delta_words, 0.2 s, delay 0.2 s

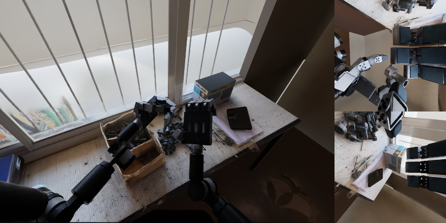R 135 535 488, 41 73 55, -60 67 -45, 41, tips -113 -63 133, -108 -111 133, -83 -129 132, -61 -149 125. L 24 517 527, 84 -12 -53, 49 59 64, 0, tips -113 75 122, -97 97 114, -54 88 103, -33 107 96. Base. Camera 779, 0 70 71, 100 0 0

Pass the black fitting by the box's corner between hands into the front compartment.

R right 16 down 1 away 2 tipaway 0 close 1t500500500i500500500m500500500r500500500 L left 12 up 7 near 6 tipaway 7 cw 2 tipleft 4t499500500i500501501m499501500 B500500500
